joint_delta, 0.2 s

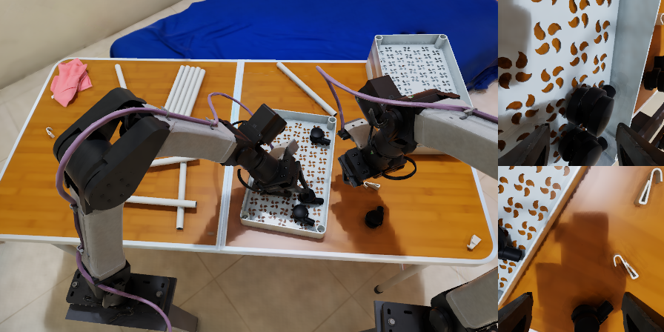R joints 25 95 63 -51 -3 -4, 281 -168 94, 10 11 -99, 49 -87 -5, 62. L joints -41 114 62 -12 35 -43, 254 -35 40, -10 -66 -74, -6 -74 67, 46. Camera -78 0 731, 49 10 -87, 11 -99 -5

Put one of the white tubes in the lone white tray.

R501442457443527624501 L531446547341495597501
